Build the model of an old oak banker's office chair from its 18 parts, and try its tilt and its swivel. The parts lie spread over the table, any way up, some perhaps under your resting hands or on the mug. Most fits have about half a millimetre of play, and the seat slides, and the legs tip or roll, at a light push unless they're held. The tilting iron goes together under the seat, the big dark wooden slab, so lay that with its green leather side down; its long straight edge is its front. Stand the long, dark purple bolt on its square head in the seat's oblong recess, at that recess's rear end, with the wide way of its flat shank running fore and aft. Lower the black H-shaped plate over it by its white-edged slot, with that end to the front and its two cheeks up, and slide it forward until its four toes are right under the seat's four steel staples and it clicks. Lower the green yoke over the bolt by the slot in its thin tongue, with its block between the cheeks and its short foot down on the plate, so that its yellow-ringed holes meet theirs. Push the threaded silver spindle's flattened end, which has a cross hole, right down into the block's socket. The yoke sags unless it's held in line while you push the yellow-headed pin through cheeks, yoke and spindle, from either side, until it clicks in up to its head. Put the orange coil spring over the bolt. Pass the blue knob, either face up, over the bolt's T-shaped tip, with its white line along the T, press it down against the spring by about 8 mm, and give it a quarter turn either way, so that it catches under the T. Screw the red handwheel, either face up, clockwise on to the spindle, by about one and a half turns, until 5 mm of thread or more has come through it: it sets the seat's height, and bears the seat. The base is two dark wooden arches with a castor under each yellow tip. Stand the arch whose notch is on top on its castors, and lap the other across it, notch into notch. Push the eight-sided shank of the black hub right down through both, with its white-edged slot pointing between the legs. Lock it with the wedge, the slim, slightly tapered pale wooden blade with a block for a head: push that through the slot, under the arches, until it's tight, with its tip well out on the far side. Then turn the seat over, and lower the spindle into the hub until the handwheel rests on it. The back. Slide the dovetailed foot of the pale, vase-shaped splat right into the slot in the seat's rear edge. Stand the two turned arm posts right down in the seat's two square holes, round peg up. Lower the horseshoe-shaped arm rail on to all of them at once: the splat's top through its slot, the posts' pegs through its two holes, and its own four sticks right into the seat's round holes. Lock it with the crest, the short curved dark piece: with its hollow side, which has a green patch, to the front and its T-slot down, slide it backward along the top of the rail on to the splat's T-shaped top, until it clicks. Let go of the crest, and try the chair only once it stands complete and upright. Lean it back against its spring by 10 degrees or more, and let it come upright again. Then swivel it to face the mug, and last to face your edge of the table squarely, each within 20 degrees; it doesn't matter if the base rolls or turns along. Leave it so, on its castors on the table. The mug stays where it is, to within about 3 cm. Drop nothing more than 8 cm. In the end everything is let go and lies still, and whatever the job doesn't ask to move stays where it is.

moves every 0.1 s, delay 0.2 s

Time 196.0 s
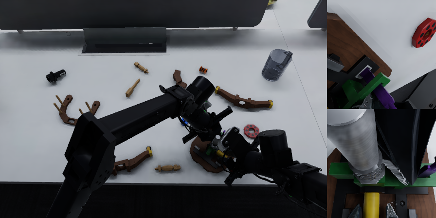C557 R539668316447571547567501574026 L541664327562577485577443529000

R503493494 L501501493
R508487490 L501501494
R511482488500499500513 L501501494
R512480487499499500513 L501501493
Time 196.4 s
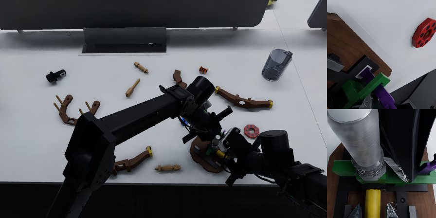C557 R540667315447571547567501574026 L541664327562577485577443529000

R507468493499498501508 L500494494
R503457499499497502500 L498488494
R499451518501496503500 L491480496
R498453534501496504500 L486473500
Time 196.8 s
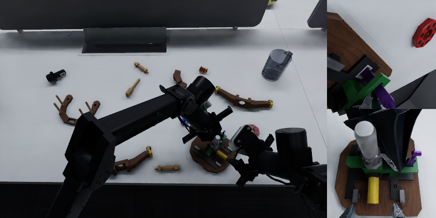C557 R544656313447570547567501574038 L540664326561577485578444529000

R497465551502496505500 L480464507506505499500
R496476560503495506500 L480456514516509497500
R496490566504495506500 L472451516531518499500
R496495569505495506500 L465452516541524502500
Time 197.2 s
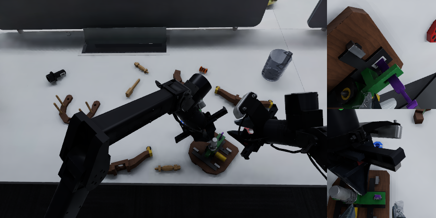C557 R543640328441567546564503577039 L533661325554582483583451527000

R497502569506495505500 L456458513544530507500
R498506569506495505500 L453463513544532511500
R498513568506495505500 L453467511539531513500
R499517567505495505500 L454467510535529514500
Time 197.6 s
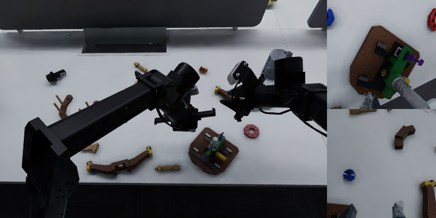C557 R541641355435561545559504580039 L516650329541591506590461480000

R500522564505496505500 L462470509526522510500
R501525562505496504500 L469473507519516506500
R503528556505496504500 L481477506512510501500
R504530550504497504500 L489479505508507498500
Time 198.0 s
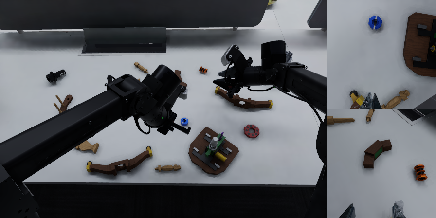C557 R540650380430555545555503583039 L496643330525593527582495444000

R505527538503498503500 L499483504505505495500
R504524530503498502500 L504485504503503494500
R503515520503498502500 L508486504503502494500
R503512513 L509486504503501493500
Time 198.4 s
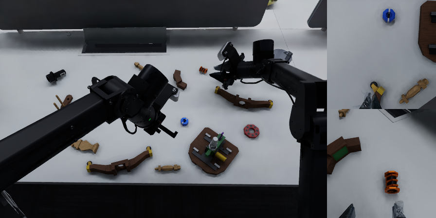C557 R541663398427552545553502585039 L490641330522593531578503438000

R502504506 L509486505503501493500
R501499503 L509486505503501493500
R500496501 L509486505503501493500
R500497500 L509486505503501493500
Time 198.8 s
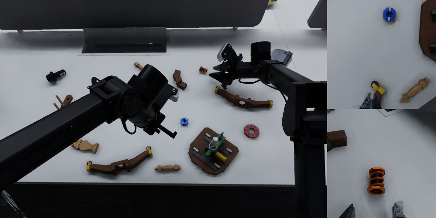C557 R542668402426550545553501585039 L489641330521593531578503438000

R500498500 L509486505503501493500
R500498500 L509485505503501493500
R500498500 L508487503502501494500
R500498500 L506491502502501495500
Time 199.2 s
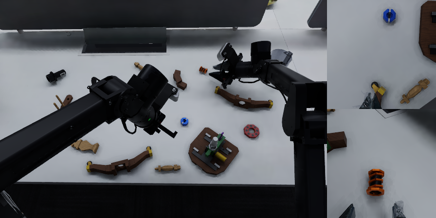C557 R542668403426550545553501585039 L490640330522592532578503438000

R500498500 L504494501501501496500
L504494501501501497500
L504495501
L503496501
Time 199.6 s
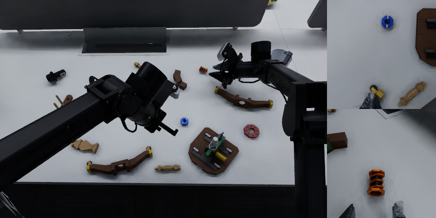C557 R542667403426550545552501585039 L491638331524591533578502437000

L503496501
L503496501
L503496501
L504496501
L504496501
L503495501
L503496501
L503496501
R494503504500501500500 L504496501
R489505507500503500500 L504496501
R490506507500503500500 L503495501
R490506507 L503495501
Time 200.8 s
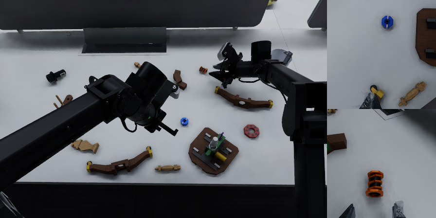C557 R542668403426549545553501585039 L491638331525591533578502437000

R493506506 L503496501
R495505506 L503496501
R496503505 L504495501
R495503505 L504496501
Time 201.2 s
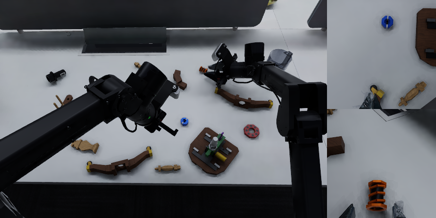C557 R538670405426549546553502585039 L491638331525591533578502437000

R494504505 L503496501
R494505506 L503496501
R496504505 L503495501
R498503503 L504496501
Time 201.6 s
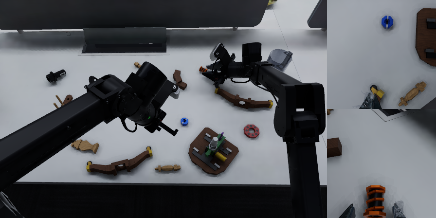C557 R536671406426549546553501585039 L491638331525591533578502437000

R500501502 L504496501
R500501502 L503496501
R500501502 L503495501
R500501502 L504495501
R500501502 L503496501
R500501502 L503496501
L503496501
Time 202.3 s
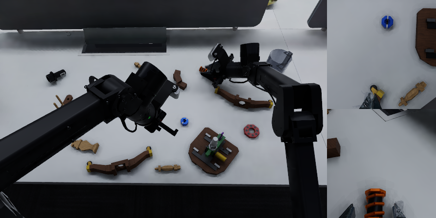C557 R535672407426549546553501584039 L491638331525591533578502437000

L503496501
L504496501
L503496501
L502496501
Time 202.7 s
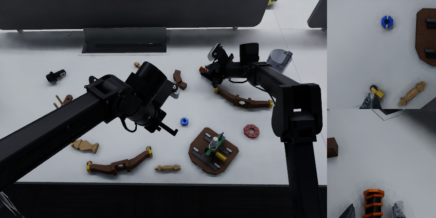C557 R535672407427549547554501584039 L491638331525591533578502437000

L502496501
L502497501
L502497501
L502497501
L502497500
L502497500
L502497501
L502497501
L502497500
R500500500500500500462 L502497500
R500500500500500500462 L502497500
R500500500500500500475 L502497501
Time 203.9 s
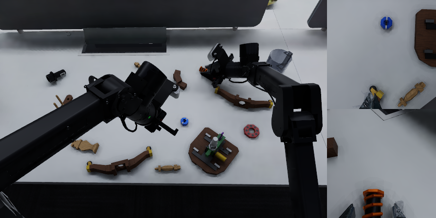C557 R535672407427549547554501584032 L491638331525591533578501437000

R500500500500500500481 L502497501
R500500500500500500481 L502497500
R500500500500500500481 L501497500
L501498501
L501498501
L502498501
L502498500
L501498500
L501498501
L501498501
L502498500
L501498500
hold
L501498500
L502498500
L501498500
R501490500 L501499501
R500480500
R501471491489506504490
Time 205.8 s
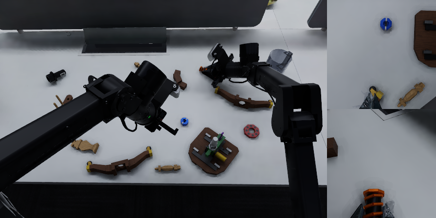C557 R535672407427549547554501584020 L491638331526591533578501437000

R501463483479512508490
R501462466466520513490
R501469451456525516490
R502476441451530517490
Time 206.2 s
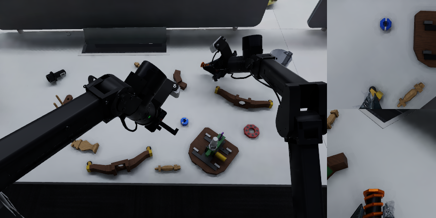C557 R536662403429553545562518577020 L491638331526591533578501437000

R502478439450532516490
R502481438450534514490
R502483436450535513490
R503487434451537511490
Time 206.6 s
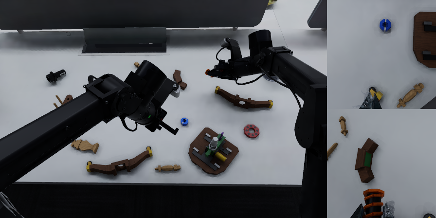C557 R537652383433566535574561526020 L492637331527590533577501437000

R503489434452538509490
R503491434452540506490
R503493434453540504490
R503497437455540502490
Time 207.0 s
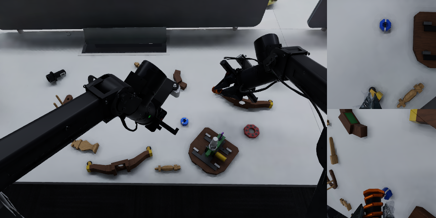C557 R538646359439576522563563454020 L492637331527590533577501437000

R503501441457539500490
R503505452464534498490
R503508461470529497490
R502511475478521497490
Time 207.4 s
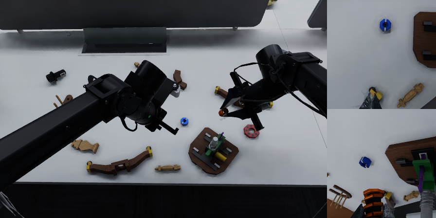C557 R539644338446584507528525407020 L492637331527590533578501437000

R502512483484515498490
R502508491491508499490
R502505494495503499490
R501502496
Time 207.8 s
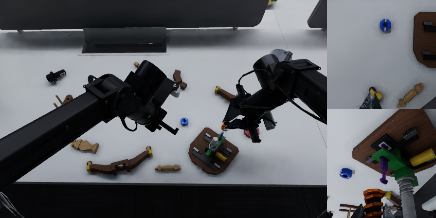C557 R539647330450586499505502400020 L492637331527590533578501437000

R501502496
R501502496
R501502496
R501502496
R501501496
R501501496
R501501496
R501501497
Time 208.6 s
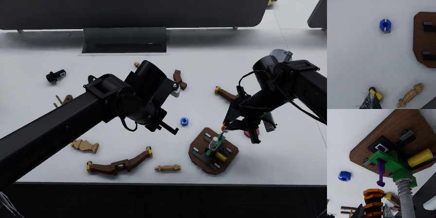C557 R540648330450587498503500400020 L492637331527590533578501437000

R501501497
R501501497
R501501497
R501501497
R501501498
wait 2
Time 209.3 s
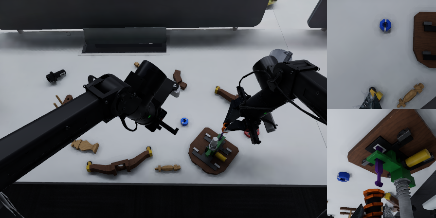C557 R540648329450587497503499400020 L492637331527590533577501437000

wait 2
R497502498
R495503496500499500490
R494503496
R495501498
R497499500
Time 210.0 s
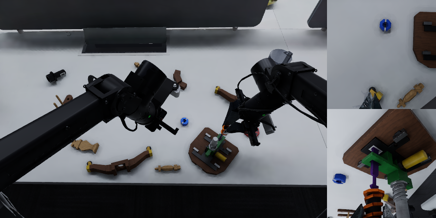C557 R539649328451587496504497400020 L492637331527590533577501437000

R499498501
R500498501
R500498501
R500498501
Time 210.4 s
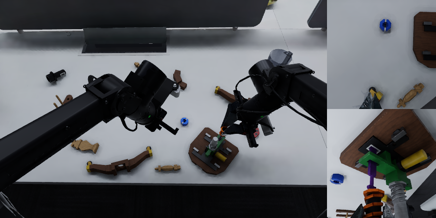C557 R538650328451587496505498400020 L492637331527590533577501437000

R500498501
hold
hold
hold
hold
R499499501
R499499501501499500490
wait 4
R499505501
R500512501
R500517501
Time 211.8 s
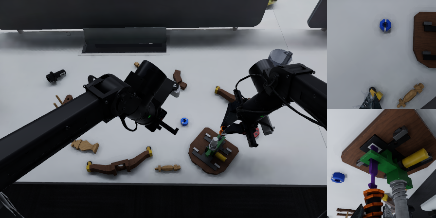C557 R538649328450587497505499400020 L492637331527590533577501437000

R500517500
R500515501
R500512500
R500511500
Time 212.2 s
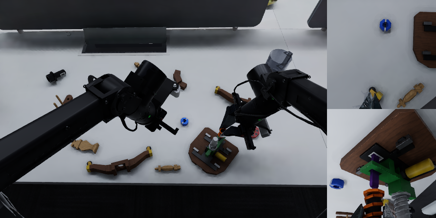C557 R538654328450587497505500400020 L492637331527590533577501437000

R500510500
R500509500
R500508499
R500508499
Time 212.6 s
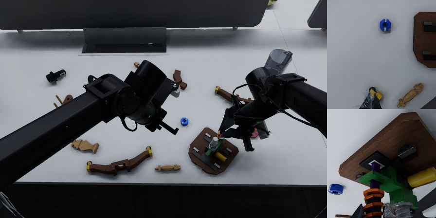C557 R538657328450587498505500400020 L492637331527590533577501437000

R500508499
R500506499
R500504499
R500504499
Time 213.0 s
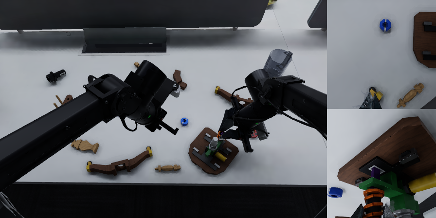C557 R538659328450587498505500400020 L492637331527590533577501437000

R500504499
R500502499
hold
R500502499
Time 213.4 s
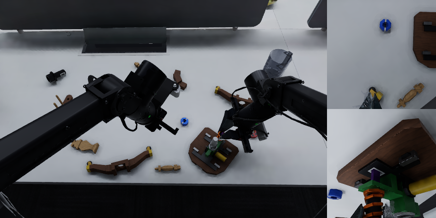C557 R538659328450587497505500400020 L492637331527590533577501437000

R500502499
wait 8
R500500499500500500514
R500500499500500500514
R500500499499500500512
hold
hold
R500498501
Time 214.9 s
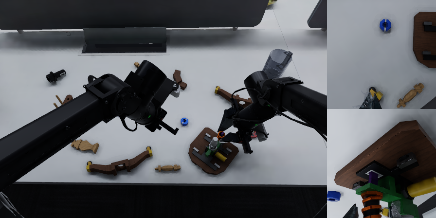C557 R538660328451587496505499400033 L492637331527590533577501437000

R500498502
R505490501
R509483501
R513475500501500500511
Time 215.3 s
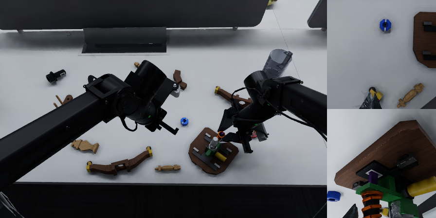C557 R538660328451587496505498400033 L492637331527590533577501437000

R514471500501500500511
R511462502500500500507
R507456503
R492465510499500498500
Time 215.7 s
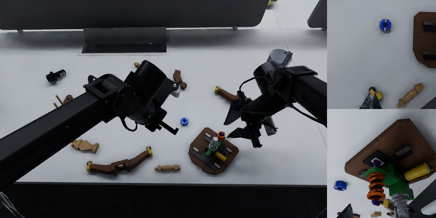C557 R542651329451587497505499400043 L492637331527590533577501437000

R479478515498500495500
R463506523497502490500
R456525527497504486500
R456538528499505486500
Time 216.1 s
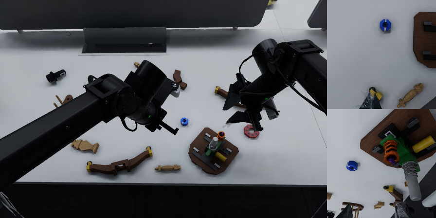C557 R537640335454589496506499400044 L492637331527590533577501437000

R461541528501506488500
R470536525503505491500
R477531522503505494500
R484521517503503496500
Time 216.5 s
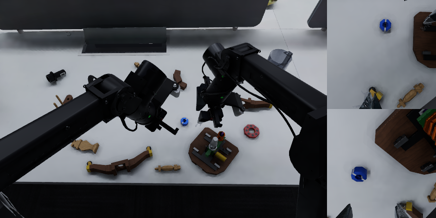C557 R520654343469595495504496400044 L492637331527590533577501437000

R489515513502503498500
R495506508
R499501504
R500498503
